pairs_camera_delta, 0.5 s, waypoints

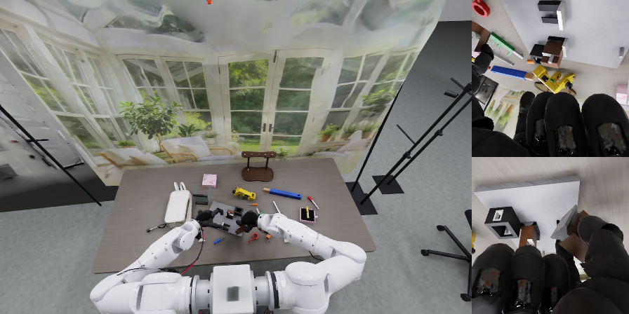R 39 395 1181, -34 79 50, 59 60 -54, 20, tips -15 -134 206, -4 -156 196, -10 -118 108, 4 -116 107, 15 -113 96. L -90 351 1148, 77 49 40, 7 -70 71, 57, tips -36 124 201, -17 184 195, -8 128 111, 4 125 96, 20 119 86. Camera 1268, -1 -65 -76

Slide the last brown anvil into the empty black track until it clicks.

R: position x=-23 y=+2 z=-26 rotation rx=-19.8 ry=+1.6 rz=+5.1 grip=-20 thumb thumb_x=+0 thumb_y=+0 thumb_z=+0 little little_x=+0 little_y=+0 little_z=+0 | L: position x=+10 y=+13 z=-32 rotation rx=+18.3 ry=+0.0 rz=+11.2 grip=+1 middle middle_x=+0 middle_y=+0 middle_z=+0
